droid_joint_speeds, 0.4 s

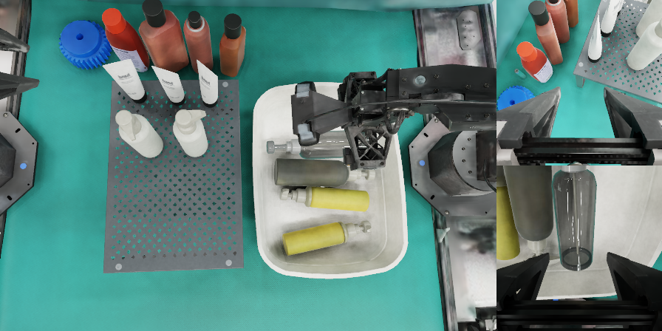R joints -7 -12 39 -4 66 -7, 42 -220 114, 6 -7 -100, 100 4 5, 65. L joints 22 -58 47 -1 54 1, 80 261 278, 26 -68 -68, -93 -36 0, 46. Camera -127 -8 691, 18 -5 -98, 0 -100 5

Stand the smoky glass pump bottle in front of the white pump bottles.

[-0.05, 0.06, 0.04, 0.05, -0.02, -0.11, 0.00, 0.00, 0.00, 0.00, 0.00, 0.00, 0.00, 0.29]
